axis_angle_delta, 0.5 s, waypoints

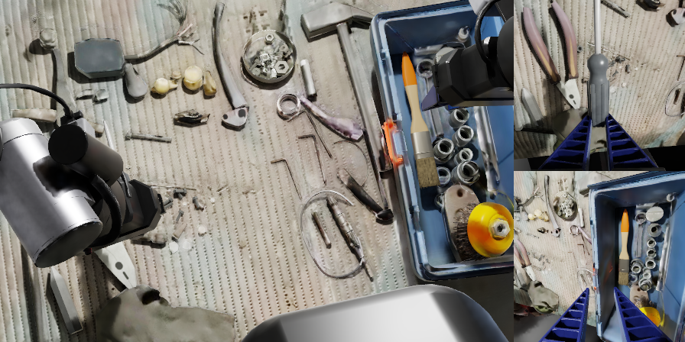R 351 -229 185, 14 36 -92, -7 -93 -37, 34. L 294 144 107, 1 -16 -99, 12 -98 16, 19. Camera 144 28 1081, 19 -4 -98, -21 -98 0

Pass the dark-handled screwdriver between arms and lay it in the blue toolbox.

right position: 0.0 8.9 1.8; rotation: 0.98 0.11 -0.16 13.9; gripper: 3.4
left position: 2.4 -11.8 4.7; rotation: -0.98 -0.08 -0.16 24.5; gripper: 0.0
